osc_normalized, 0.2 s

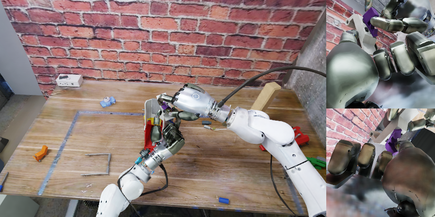R 521 7 356, 26 76 -60, -34 -51 -79, 13, tips 3 -150 242, 3 -171 244, 12 -136 156, 36 -137 150, 50 -146 133. L 543 -4 315, 56 14 82, 19 -98 4, 33, tips -42 150 229, -41 195 227, -16 150 130, 6 152 125, 21 163 111. Camera 35 -25 880, 68 4 -74, 7 -100 0

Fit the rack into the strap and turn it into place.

[0.001, -0.002, 0.002, 0.174, 0.037, -0.081, 1.00, 0.000, 0.000, 0.000, 0.000, 0.000, 0.000, 0.000, 0.000, 0.000, 0.000, 0.000, 0.000, 0.000, 0.000, 0.000, 0.000, 0.000, 0.000, -0.002, 0.001, 0.007, 1.00, 0.000, 0.000, 0.000, 0.000, 0.000, 0.000, 0.000, 0.000, 0.000, 0.000, 0.000, 0.000, 0.000, 0.000, 0.000]
